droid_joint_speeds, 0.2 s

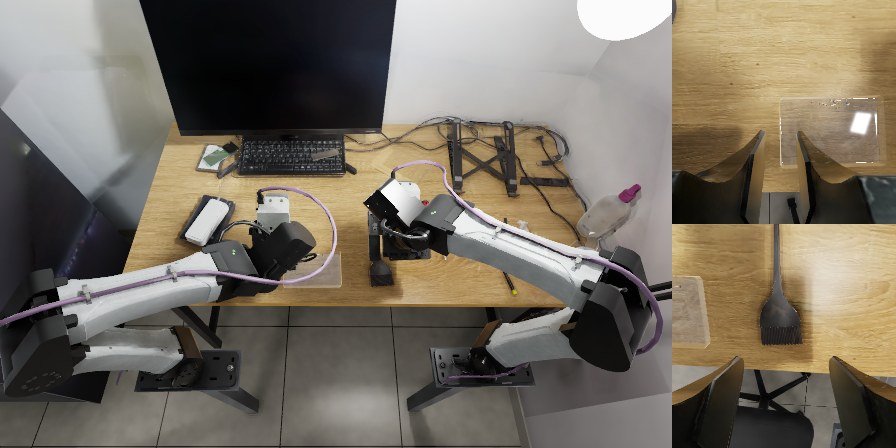R joints 47 78 59 -48 19 42, 217 -121 119, 48 5 -87, 4 -100 -3, 70. L joints -59 69 43 -28 -43 -44, 226 123 122, 80 -2 -60, -2 -100 0, 24. Camera -150 19 828, 53 -2 -85, -2 -100 2

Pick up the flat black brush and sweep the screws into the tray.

[-0.01, 0.02, 0.01, 0.00, -0.01, -0.01, 0.19, 0.00, 0.01, 0.00, 0.00, -0.01, -0.02, 0.73]
